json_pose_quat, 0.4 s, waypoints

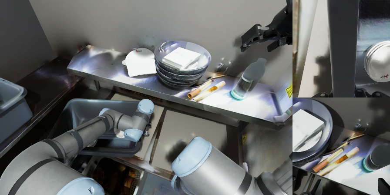R 374 -356 733, 50 0 -87, 2 -100 1, 87. L 433 43 156, 26 14 -96, 5 99 16, 10. Camera -91 1 974, 69 0 -72, 2 -100 2
{"right": {"position": [0.374, -0.356, 0.733], "rotation": [0.002, 0.966, 0.008, 0.259], "gripper": 0.087}, "left": {"position": [0.433, 0.043, 0.156], "rotation": [0.128, 0.034, 0.988, 0.074], "gripper": 0.010}}

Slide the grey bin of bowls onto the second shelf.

{"left": {"position": [0.440, 0.213, 0.162], "rotation": [0.132, 0.033, 0.988, 0.074], "gripper": 0.000}}
